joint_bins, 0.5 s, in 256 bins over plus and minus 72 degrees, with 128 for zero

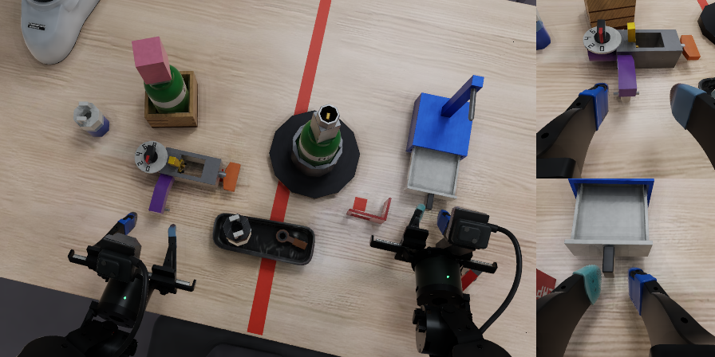R joints 1 38 -50 70 51 -21 21, 275 -197 32, 78 -2 -63, -2 -100 0, 24. L joints 16 -36 47 79 -44 26 -39, 182 185 64, 89 -4 -44, -4 -100 1, 46. Camera 128 11 821, 19 4 -98, 19 -98 0

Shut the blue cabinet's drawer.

140 121 127 113 127 135 125 67 128 128 128 128 128 128 128 127
